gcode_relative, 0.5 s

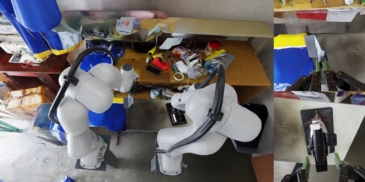R 313 -371 71, 8 2 -100, 25 -97 0, 59. L 419 55 68, 4 0 -100, 10 -100 0, 8. Camera -190 -46 1113, 52 3 -86, 7 -100 0

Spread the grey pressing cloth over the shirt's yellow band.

T1 G91 G1 X0.0 Y0.0 Z0.0 A0.0 B0.0 C0.0 S59.0
T2 G91 G1 X-6.1 Y62.3 Z30.3 A-2.1 B0.6 C0.0 S0.0
